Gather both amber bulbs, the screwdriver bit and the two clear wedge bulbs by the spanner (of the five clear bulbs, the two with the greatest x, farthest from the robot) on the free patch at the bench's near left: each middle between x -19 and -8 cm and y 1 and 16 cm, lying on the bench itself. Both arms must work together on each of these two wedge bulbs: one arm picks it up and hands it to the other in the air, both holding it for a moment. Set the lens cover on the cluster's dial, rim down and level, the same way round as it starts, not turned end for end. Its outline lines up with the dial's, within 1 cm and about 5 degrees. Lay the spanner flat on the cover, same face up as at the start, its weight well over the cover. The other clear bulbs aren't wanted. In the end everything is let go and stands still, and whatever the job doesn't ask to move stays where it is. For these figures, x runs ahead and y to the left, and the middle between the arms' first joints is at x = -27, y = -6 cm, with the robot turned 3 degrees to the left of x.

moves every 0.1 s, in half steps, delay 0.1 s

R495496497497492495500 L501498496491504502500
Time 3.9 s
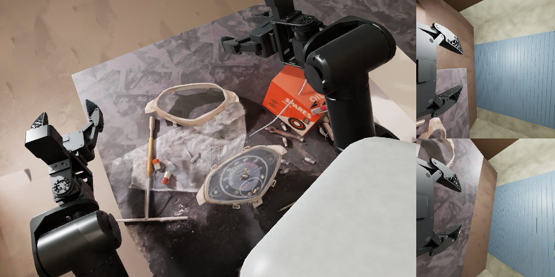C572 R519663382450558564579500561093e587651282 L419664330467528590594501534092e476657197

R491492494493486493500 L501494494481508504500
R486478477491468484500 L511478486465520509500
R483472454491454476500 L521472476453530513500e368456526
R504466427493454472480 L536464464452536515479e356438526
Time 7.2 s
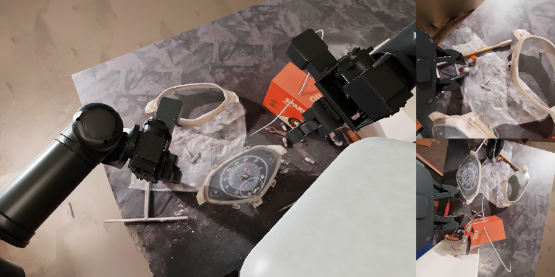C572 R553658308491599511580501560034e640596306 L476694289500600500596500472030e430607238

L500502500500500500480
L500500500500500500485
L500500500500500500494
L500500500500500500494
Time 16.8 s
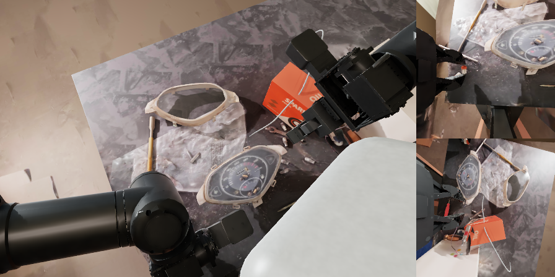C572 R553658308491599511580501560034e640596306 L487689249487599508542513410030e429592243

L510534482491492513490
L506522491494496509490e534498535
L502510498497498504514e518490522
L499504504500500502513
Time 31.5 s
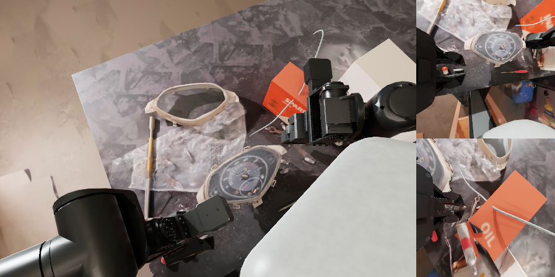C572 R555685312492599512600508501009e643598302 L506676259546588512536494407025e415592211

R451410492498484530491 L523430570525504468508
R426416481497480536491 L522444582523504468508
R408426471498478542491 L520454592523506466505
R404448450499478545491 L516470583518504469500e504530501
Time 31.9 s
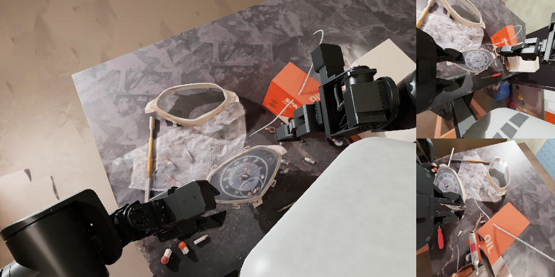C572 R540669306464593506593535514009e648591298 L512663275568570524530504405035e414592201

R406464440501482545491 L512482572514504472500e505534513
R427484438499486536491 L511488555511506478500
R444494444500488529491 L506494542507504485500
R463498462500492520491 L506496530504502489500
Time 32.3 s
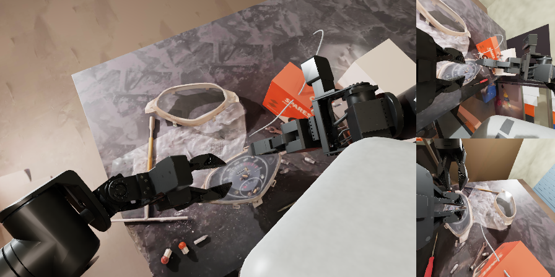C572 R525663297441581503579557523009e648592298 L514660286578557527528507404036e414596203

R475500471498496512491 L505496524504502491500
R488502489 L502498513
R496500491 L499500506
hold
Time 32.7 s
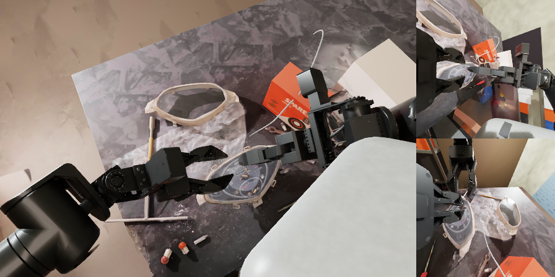C572 R521664292435576501574563525009e647594298 L515659289581552527527507404036e415598205

hold
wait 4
L509504504
L519508508
L521510506
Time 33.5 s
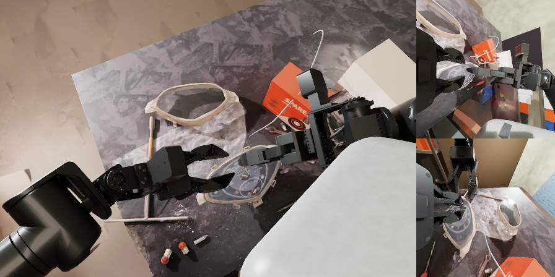C572 R521663292435576500574563525009e647594298 L517659290581551527527508404036e415599206

L519512506
L516510503
L512510502
L510510502
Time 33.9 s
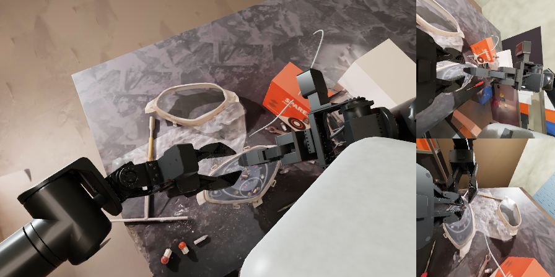C572 R521663292435576500574563525009e647594298 L520661291581551527527508404036e416600210

L510510502
L510510502
L508508502
L506508501
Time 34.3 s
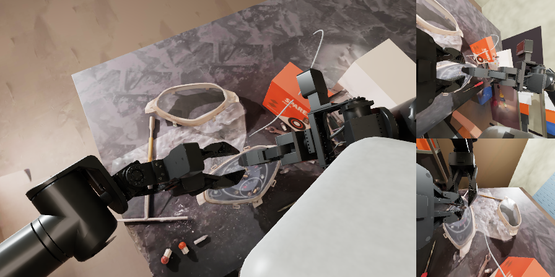C572 R521663292435576500574563525009e647594298 L522662292581551527527508404036e417601212

L502506500498500502481
L500506498498500502481
L498502500500500500486
L498502500500500500493
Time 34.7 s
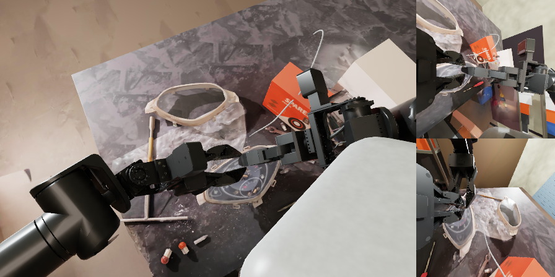C572 R521663292435576501574563525009e647594298 L523663292581552527527507404025e417601213

L498502500500500500493
L498502500500500500493
hold
hold
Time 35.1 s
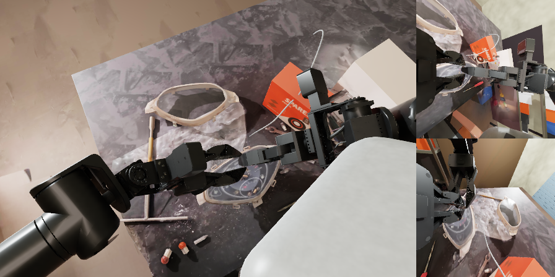C572 R521663292435576501574563525009e647594298 L523663292581552526526508404025e417601212

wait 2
R500500500500500500514 L498502500500498502476
R500500500500500500513
R500500500500498500511
R500500502502500500505
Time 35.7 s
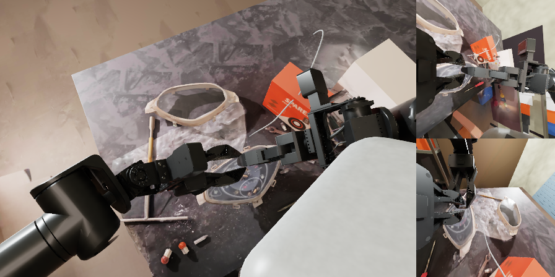C572 R521664292435576500574563525019e647594298 L523663292581552527527508404024e417601212

R499500506
hold
hold
hold
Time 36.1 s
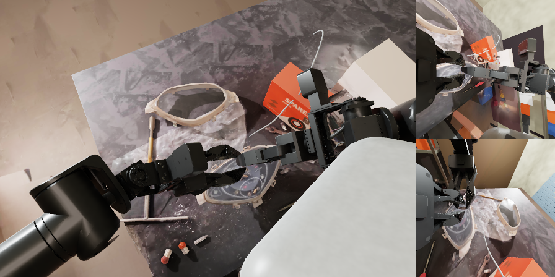C572 R520663292435576501573563526020e648593298 L523663292581552527527508404024e417601212

R516490501 L487492493498500500490
R528478504498500498500 L475484485496498501490
R561482531501510486500 L457488459480486508490
R587494554503518474500 L450492433464476515490
R591524567509528467500 L457500420458468518490
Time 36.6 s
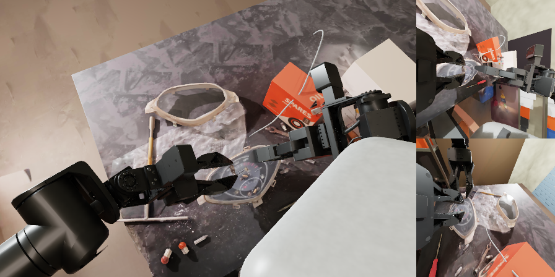C572 R530661295441581502579557521020e651588294 L516662285577559526534497406024e415597207

R581546573513534466500 L466510418457466520490
R570566557513540468506 L472520417457464522490
R559574551514544470506 L473526421459460522490
R542578533513542476505 L473534423460458525490
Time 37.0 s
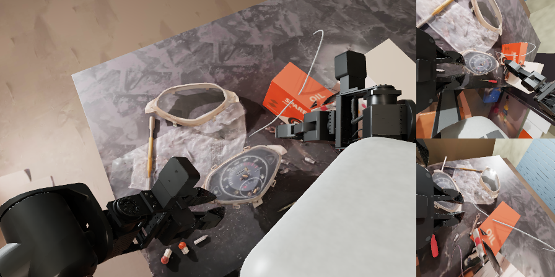C572 R547671312466590526594535501023e651589293 L509666268560577522561474425024e414591201

R531580531514540480500 L472540425460458525490
R517570516509532485500 L474548427462458525490e504528509
R508556512506526489500 L473556429464454527490e505538505
R504538511506518493500 L481562433468454528490
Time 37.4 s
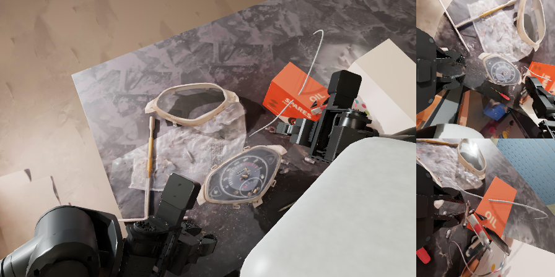C572 R552685319489590543594523476026e641608299 L501676252533593514589474463024e414595203

R500530508503512495500 L485566434469454531490
R501516504503506496500 L491562443476462528490
R500506502 L497556454481472523490
L502546472486480518490
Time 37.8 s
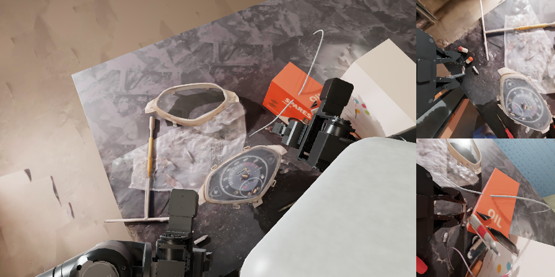C572 R552689320493589545593522472026e636615300 L497687243511599505599489492024e416602206

L502538480491484515490
L500528488494488511490
L502520490494492507490
L502510498500496502514
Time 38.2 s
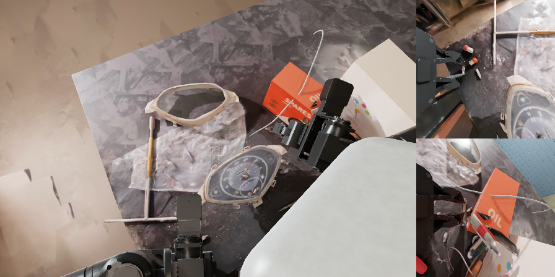C572 R552689320493589545593522472026e637615300 L496694239501600500600499503024e419609210

L504504501500500500513e500494510
L502502500500500500511e500492510
L502500502500500500505
hold
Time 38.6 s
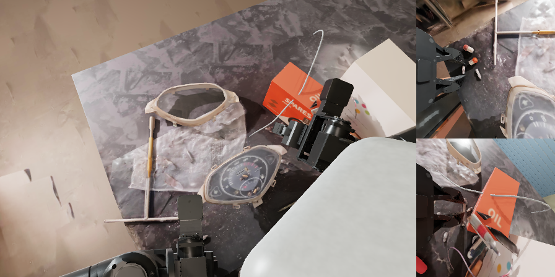C572 R552689320493589545593521472026e637615300 L496695239500600499600500504036e419609211

hold
hold
hold
hold
hold
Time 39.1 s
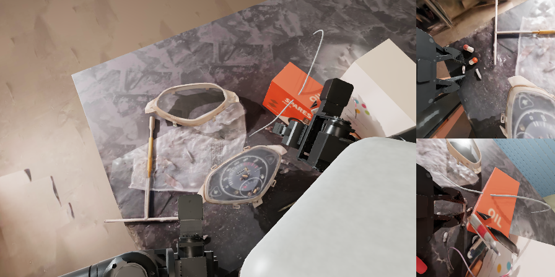C572 R552689320493589545593521472026e636614301 L496695239500600499600500504037e419609211

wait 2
Re487482522
Re473466542
R498496502e465458550
R496496501e461458549
R496496501e458458547
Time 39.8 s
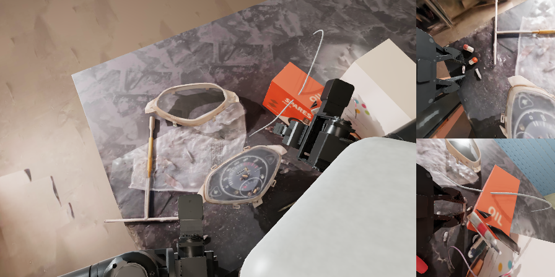C572 R553689320494589545593521470026e631608308 L496695239500600499600500504037e419609212

R498496502e454458544
R498494502e460462535
R498496502
R496496501
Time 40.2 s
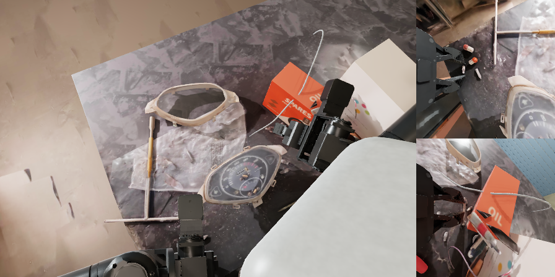C572 R553689320494589545593521471026e624602315 L496695239500600499600500504037e419609212

hold
hold
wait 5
R501504504500504498500
R502510509503508496500
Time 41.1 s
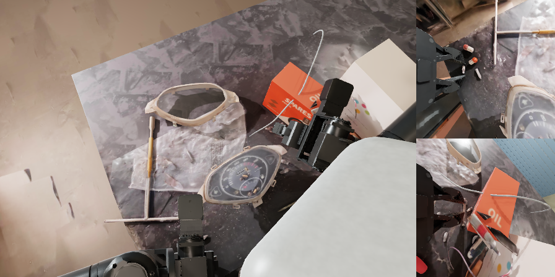C572 R553689320494589545593521471026e622601316 L496695239500600499600500504037e419609212

R500508508502506498500
R501508506503504496500
R502510511503506496500e469504512
R500508508502504498500
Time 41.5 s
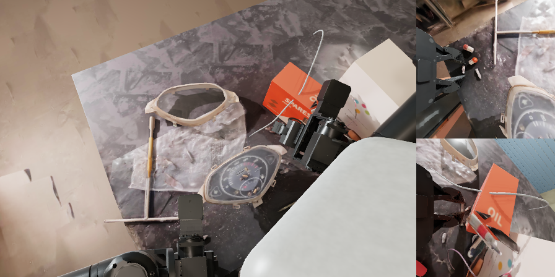C572 R553691322498588547592519467026e618603317 L496695239500600499600500504037e419609212

R504508509503506496500
R504510509503508495500
R501510506503504496500
R499508506
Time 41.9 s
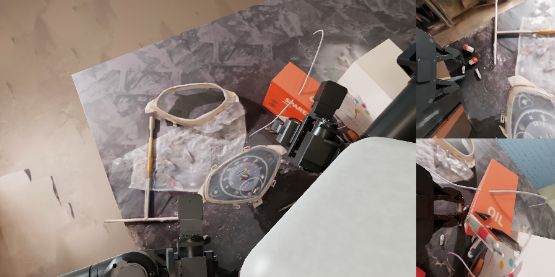C572 R554692324503588548591517463026e613604319 L496695239500600499600500504037e419609212

R503508505
R501508506
R501508506
R501508504
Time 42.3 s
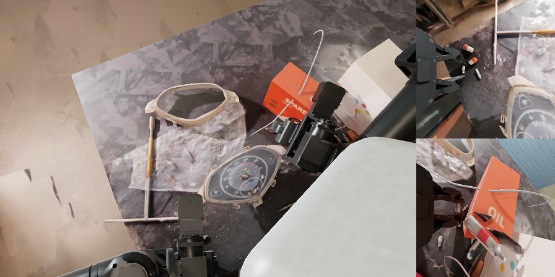C572 R554694324503587548591517463026e613605319 L496695239500600499600500504037e419609212

R502508502
R500500500
R500500500
hold
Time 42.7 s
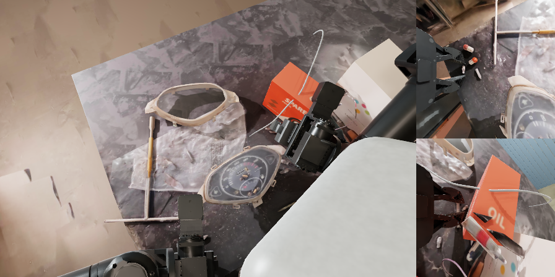C572 R554694325503587549591518463026e613605319 L496695239500600499600500504037e419609212

hold
hold
R501500504502500500500
R503500507504502499500
R505500505504502499493
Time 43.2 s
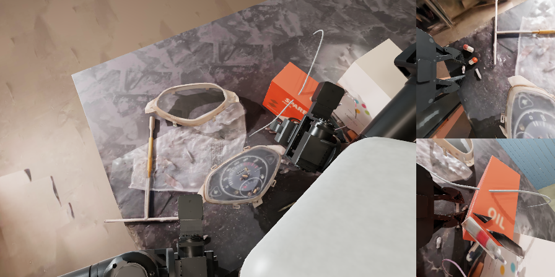C572 R554694325503587549591518463026e613605319 L496695239500600499600500504037e419609212

R504502501502500500493
R503502496498500502490
R499502494493498503493
R497502493491498502491
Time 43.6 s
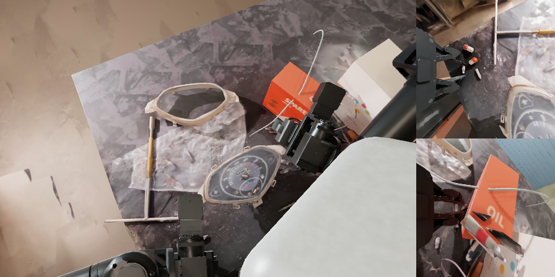C572 R554694325503587549591518463018e613605319 L496695239500600499600500504037e419609212

R499500494491498502494
R498500491493498503493
R500500492493500503495
R499502496495500503488
